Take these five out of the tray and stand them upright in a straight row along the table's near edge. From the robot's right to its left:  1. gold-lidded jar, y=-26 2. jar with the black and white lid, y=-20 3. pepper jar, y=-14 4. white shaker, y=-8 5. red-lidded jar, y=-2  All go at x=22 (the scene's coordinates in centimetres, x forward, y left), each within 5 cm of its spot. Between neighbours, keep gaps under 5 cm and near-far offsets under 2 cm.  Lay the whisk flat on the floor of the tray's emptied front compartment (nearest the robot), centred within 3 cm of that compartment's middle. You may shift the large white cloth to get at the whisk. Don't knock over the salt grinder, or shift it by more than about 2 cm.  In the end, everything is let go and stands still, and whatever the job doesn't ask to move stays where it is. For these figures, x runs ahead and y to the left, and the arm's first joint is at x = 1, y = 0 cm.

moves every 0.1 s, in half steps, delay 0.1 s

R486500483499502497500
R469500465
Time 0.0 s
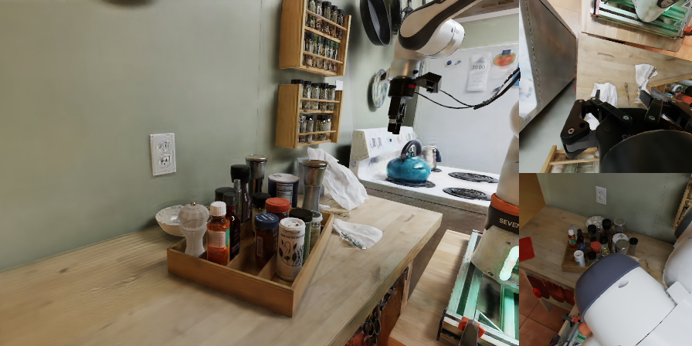C513 R610518460492599491441488420089e663421360

R452500445498506495500
R438498428497508492500
R440494426496508494500
R441492420496508494500
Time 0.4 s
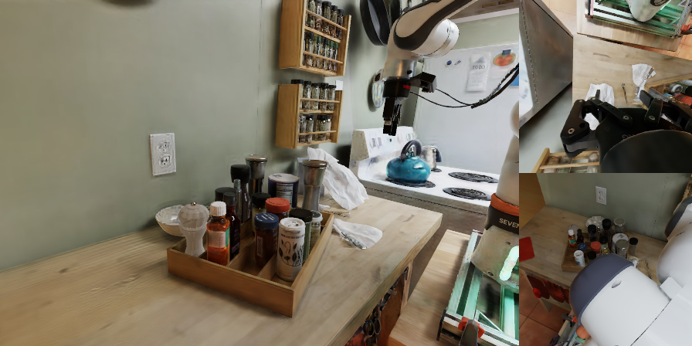C513 R603519454496599491440490421089e662421359

R444490417495510496500
R441490414495510496500
R440490411496510494495
R439490409494510493495
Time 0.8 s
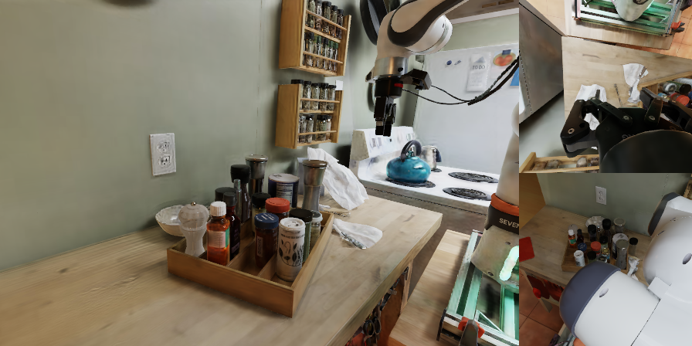C513 R593519444499599490437491423089e662421357

R439490409494510493495
R440490411494510493500
R440492411494510493500
R442492412494510493500
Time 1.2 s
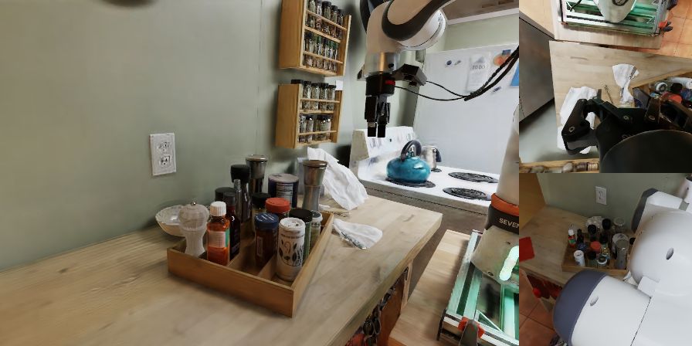C513 R582519431502599488433493426084e662421356

R439492415493510491500
R437494419493510491500
R433494423491510490500
R426494429491512490500
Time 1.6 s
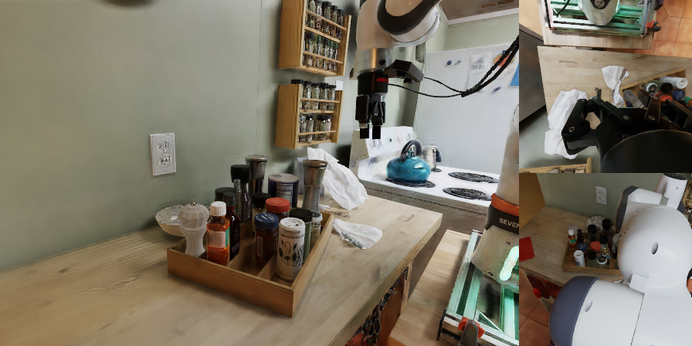C513 R574519420505599487431494428084e661421357

R419494435489512489500
R416496438490510487500
R411498444488510486494
R407500447488510486494
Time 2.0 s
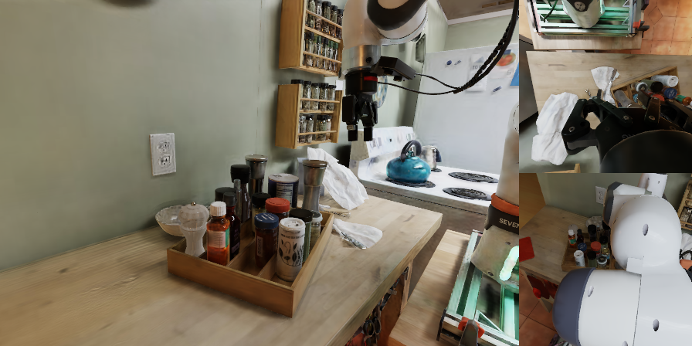C513 R563520411508599485428495431083e655419360

R404502450488510486495
R402504456488510486500
R398504458488510486500
R397506462488510486500
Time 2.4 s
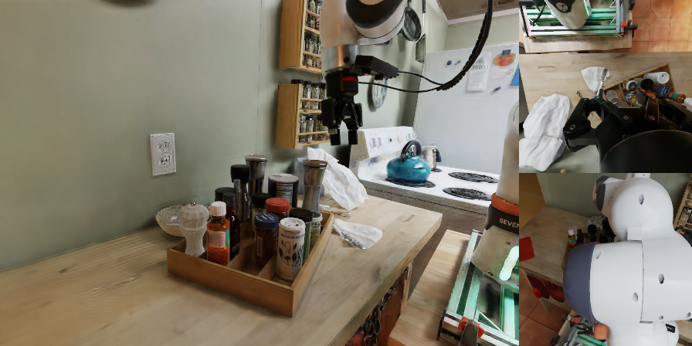C513 R549522404512598482425497434078e643417368

R394508468488510486500
R392510473487510486500
R391510475487510486500
R390512481487510486500
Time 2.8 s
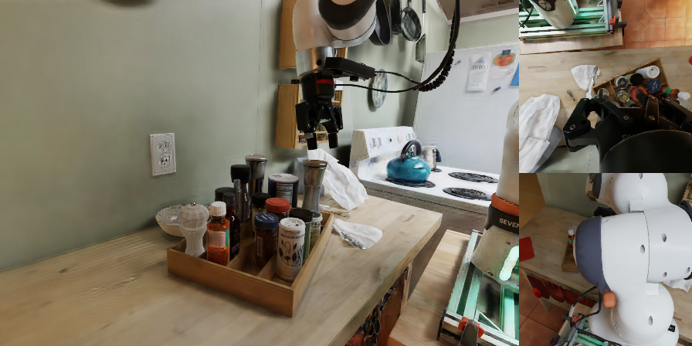C513 R537524401515597479423498437078e632417375

R391514486488510486500
R394514489488510486500
R422508495492508488500
R435516494492506488495
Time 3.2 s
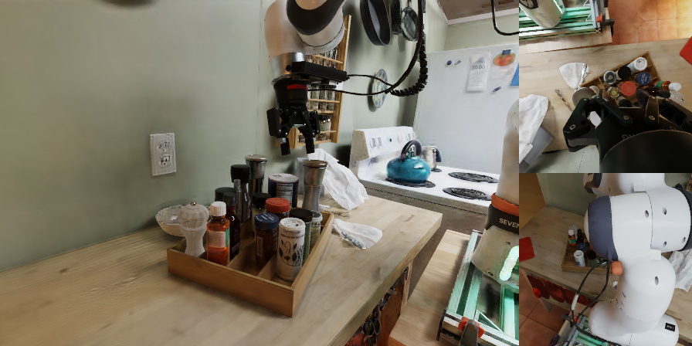C513 R522527399517595473420497440078e619419383

R448520495494504489495
R455520494496504489500
R459520493498504490500
R466516494498502490500
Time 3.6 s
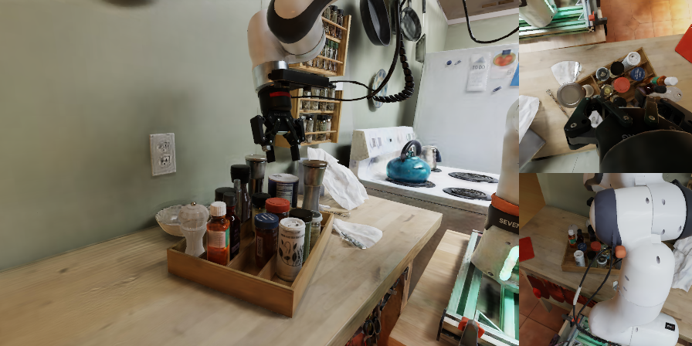C513 R516531398518594470418498442072e611423387

R476514494499502491500
R485512496501502494500
R491510496501502494500
R495510496
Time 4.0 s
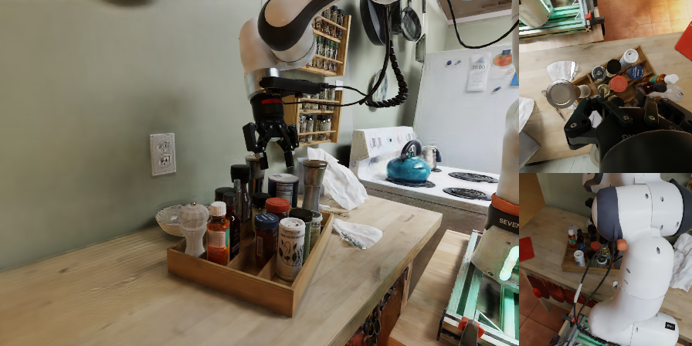C513 R514535397520593469418499443072e607425389

R495510496
R493510497
R492506499
R491504501
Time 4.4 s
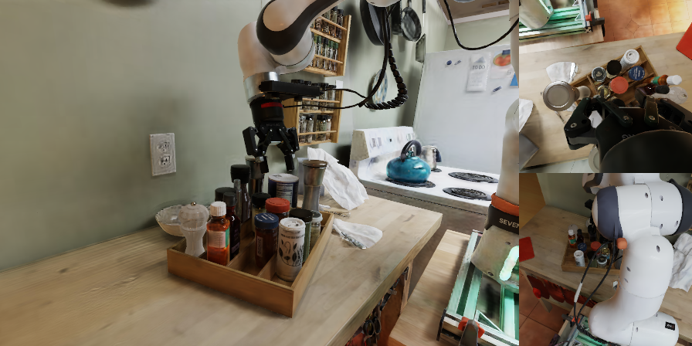C513 R514536396521593469418499443072e606425390

R491500501
R490500502
R490498502
R490498502
R490498502
R490498502
R490498502
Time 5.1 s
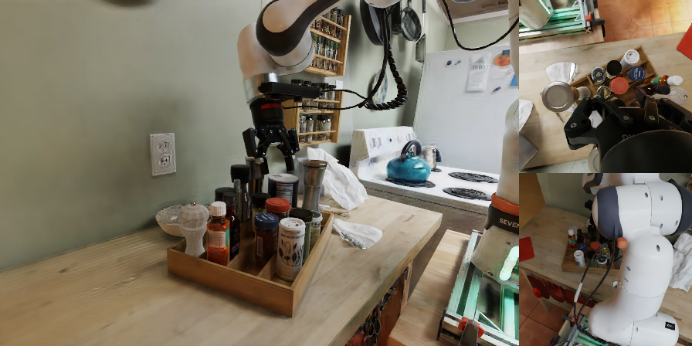C513 R514536396521593469418500443072e606425390

R490498502
R493500501
R495500502
hold
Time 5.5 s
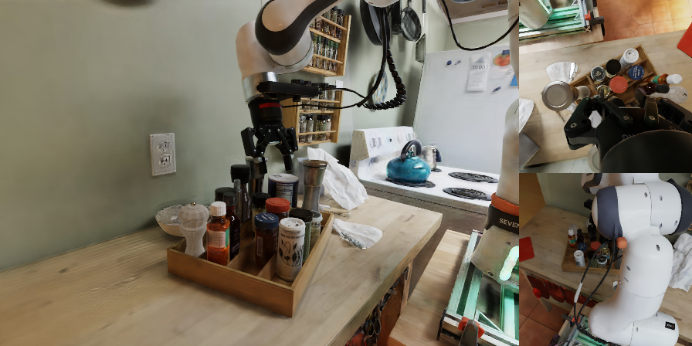C513 R513536396521593470418500443072e605425390

hold
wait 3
R501520494500514500500
R498540488500528500500
R499560482500542500500
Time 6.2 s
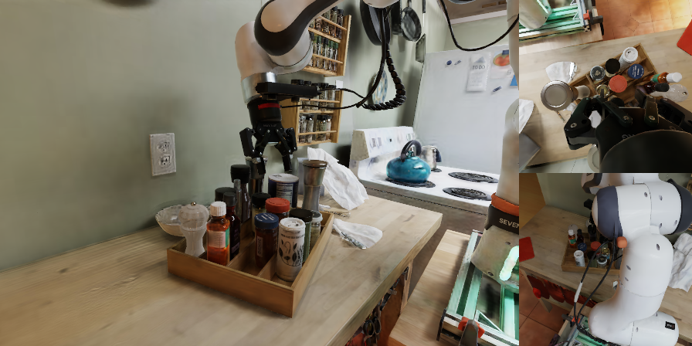C513 R512537396520593470415501447072e605426390

R505572474497550501500
R512578468497540501500
R519580467497526501500
R520570467497514501500
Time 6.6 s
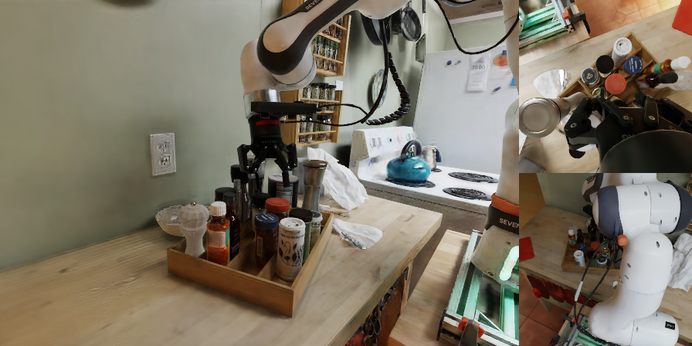C513 R511549393514593467407501464072e603427391

R520560469497508501500
R516538478497506501500
R513518486497506501500
R510504491
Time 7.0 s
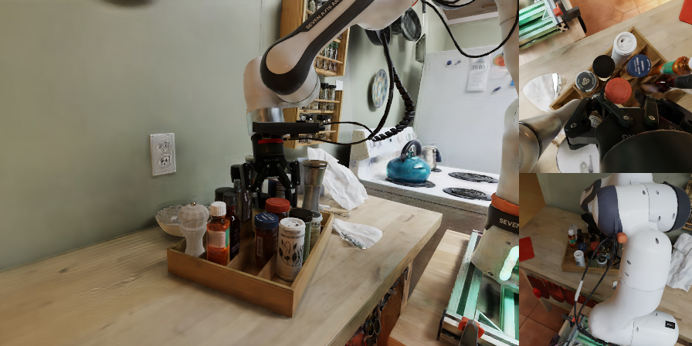C513 R512556390514593467406501466072e601428391

R509498493
R509498493
R511498494
R511498496
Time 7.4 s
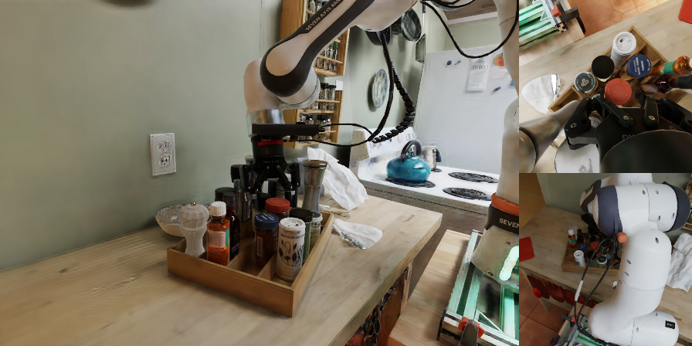C513 R512557390513593466405501467072e601428392

R512496498
R511494500499500502460
R511494500499500502460
R511494500499500502460
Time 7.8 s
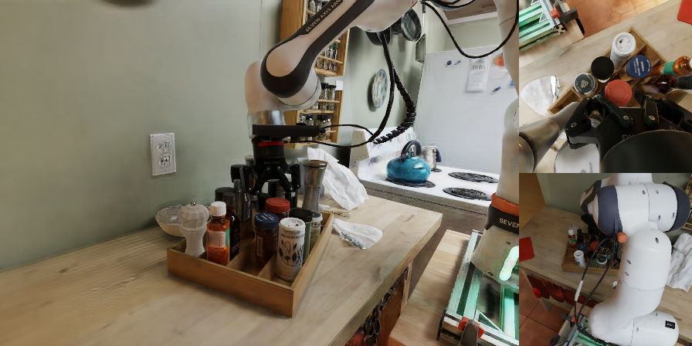C513 R512557389513593465405501468058e601428392

R510494502499500502460
R511494500499498502460
R508494501500498500460
R508494501502498501460
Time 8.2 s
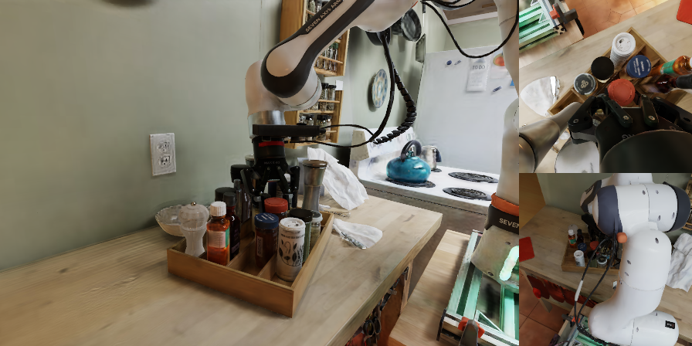C513 R512557389512593465405501469056e601428391

R508494501
R508494501
R508494501
R508494501
R508470501
R506446501
R506408502
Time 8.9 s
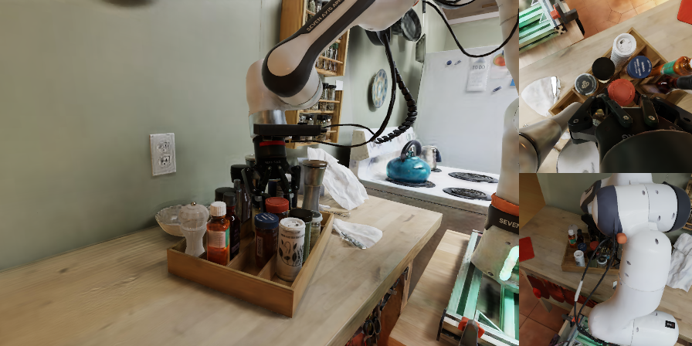C513 R512555390512593466405500468056e603427390

R509380499
R507352499
R505336498
R522336501
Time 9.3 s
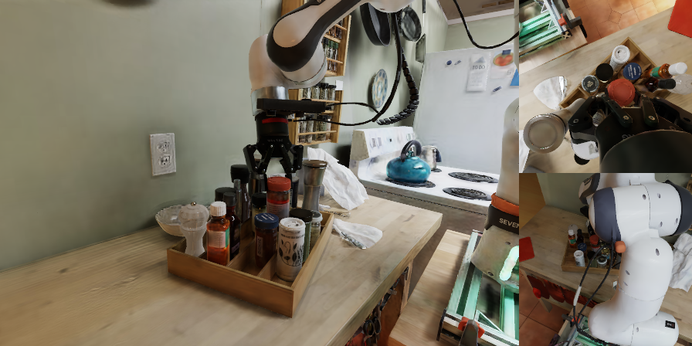C513 R513538390511594467406499467056e610423386

R540344504495502496490
R567392507495502496490
R585434510495500496490
R598470514495500496490
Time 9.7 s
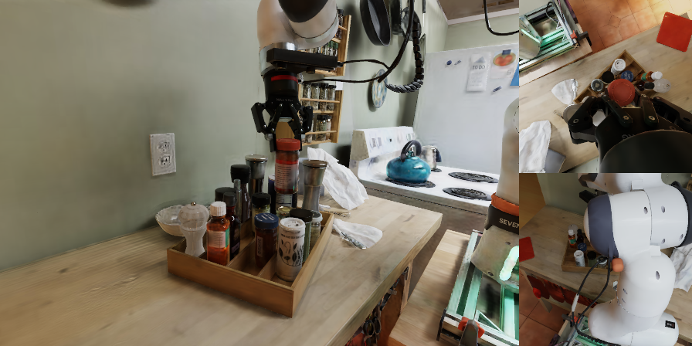C513 R521519391511594467405499468056e622418380

R581492509495498496490
R585502510495498496490
R589502510
R599502512
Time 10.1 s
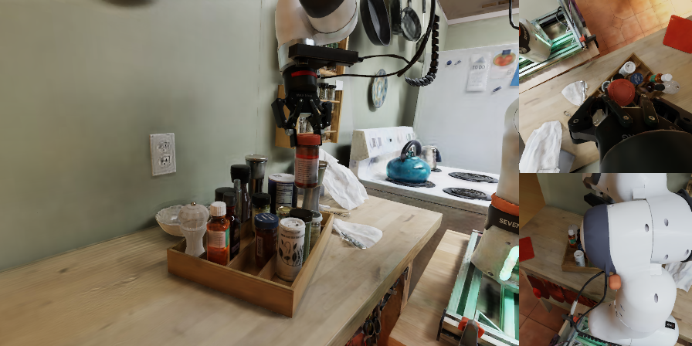C513 R531520393512594467405500467056e630417377

R580498511
R582498511
R586498513
R598502516
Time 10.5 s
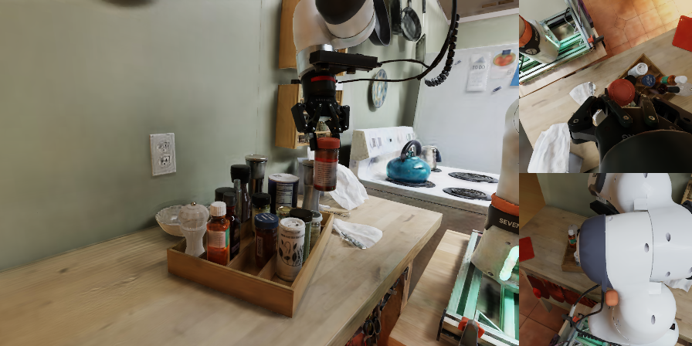C513 R544522395512594467406500467056e638416372

R577498513
R581500515
R584502518498496499490
R595506523
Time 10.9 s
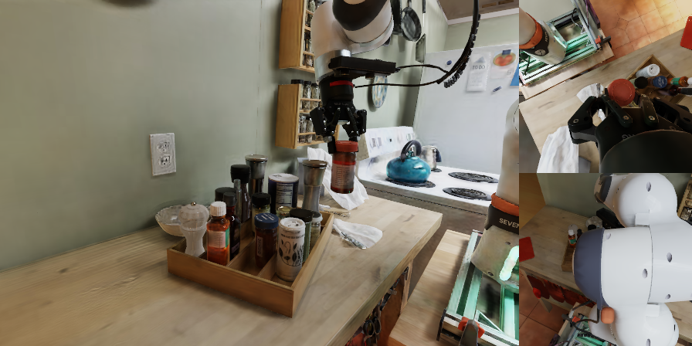C513 R554524397511593466406499467056e645417369

R578502521
R580504526
R585506530
R595512537502494496490
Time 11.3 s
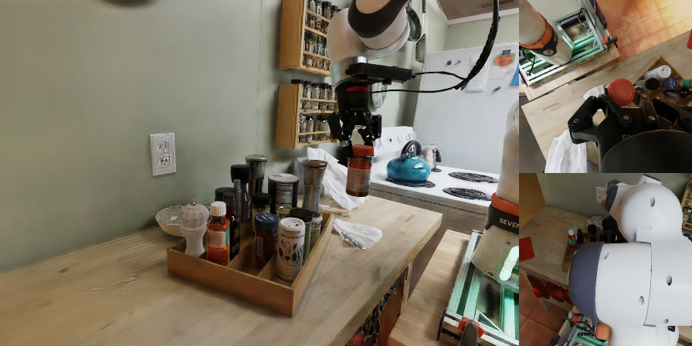C513 R563526400511593465406499467056e651417366

R576506530502496496490
R577510533
R578514536
R588520542502494496490
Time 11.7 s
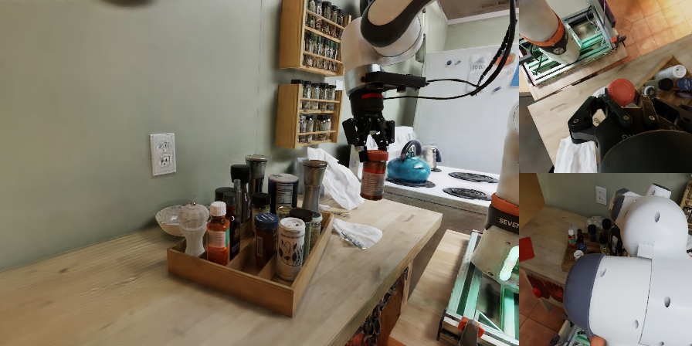C513 R574529403511593465406499466056e655418363

R569514536
R567520535
R567528537
R576538541
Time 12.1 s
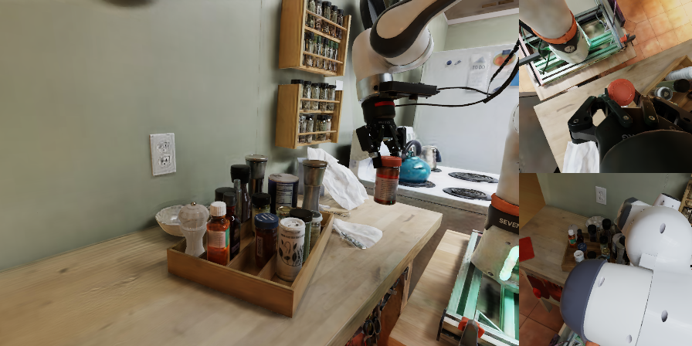C513 R584533407513592464406499465056e658419361

R560530539
R559538536
R557544535
R562554538
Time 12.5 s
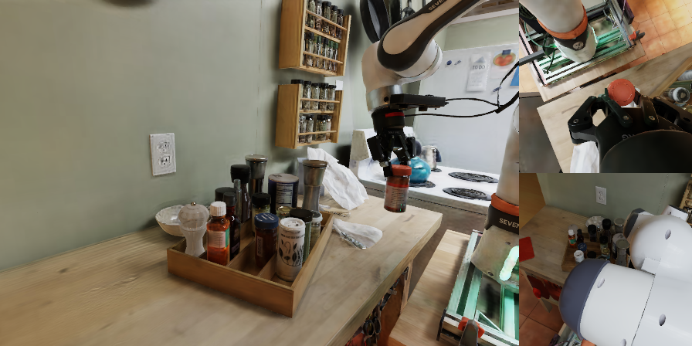C513 R593540410513592464406499465056e658420360

R551542533
R539544530
R529544528
R523544527
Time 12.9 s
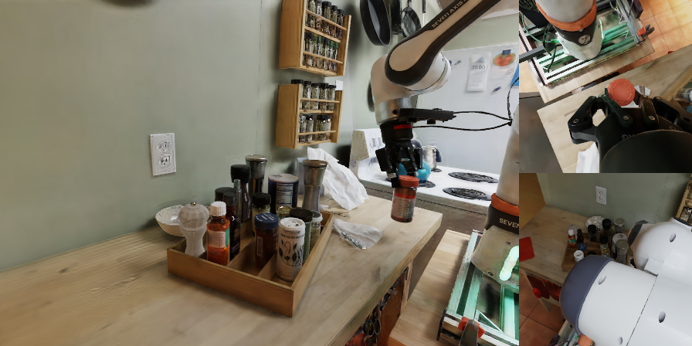C513 R599548411511593465406498465056e657419361

R521542527
R519534528
R515528526
R510524526
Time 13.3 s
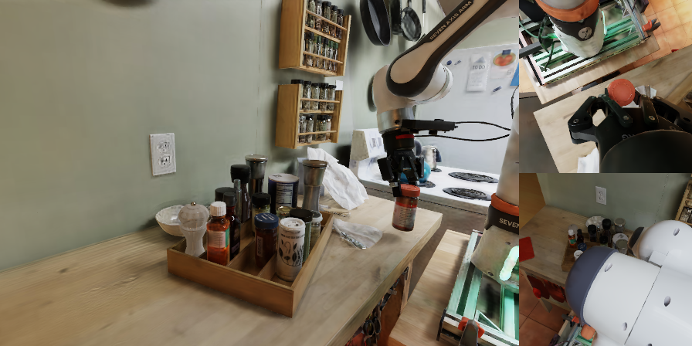C513 R601554412511593465406498465056e655418363

R509522525
R509522525
R508520523
R508520523
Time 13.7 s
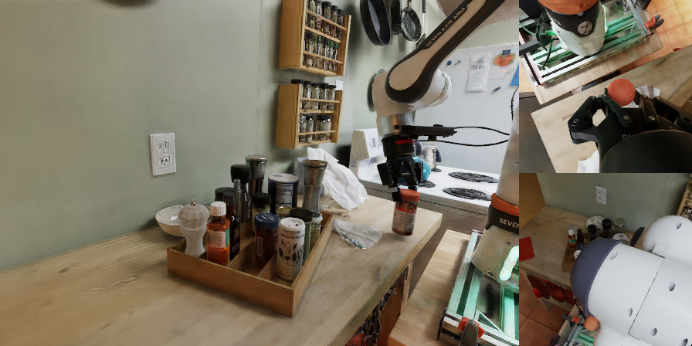C513 R601556412512593466406499465056e653418365

R506514522
R506508522
R504504521
R504500521
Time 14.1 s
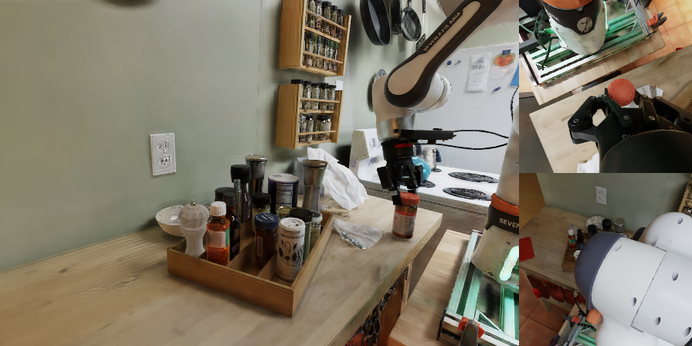C513 R601558412512593466406499465056e651417367

R504500521
R504500521
R504500521
R504500521
R504500521
R505500519
R501498518
R499496513
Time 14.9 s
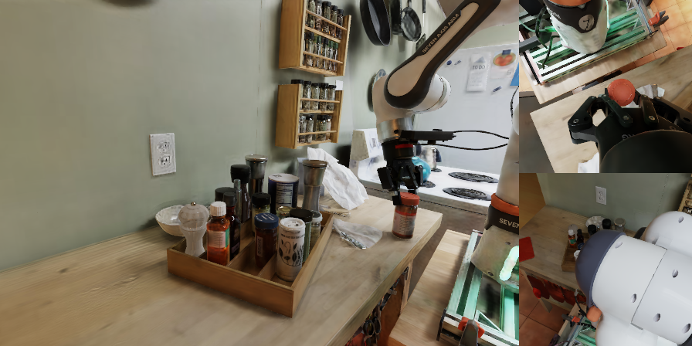C513 R602558413512593466406499465056e651417367

R498496510
R499496508
R499496508
R499496508
R499496508
R499496508
R497496507
R498496506
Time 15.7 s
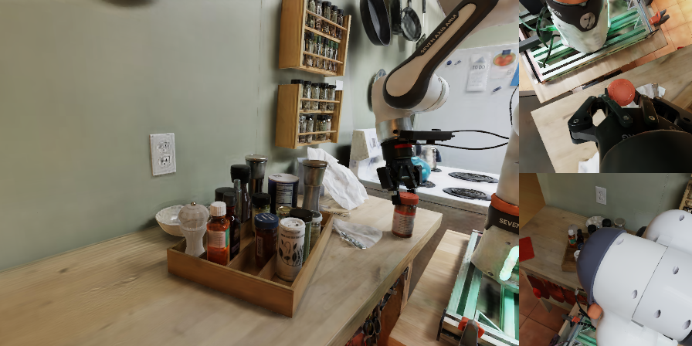C513 R602558415513593466407500465056e650417368

hold
hold
R500498500498500499519
R500496500498500499519
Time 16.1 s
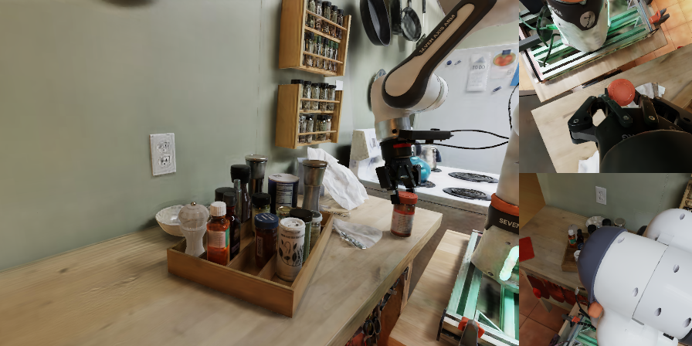C513 R602558415513593466407500464056e650417368

R500496500498500499519
R501496498498500499513
R499474502
R499452508
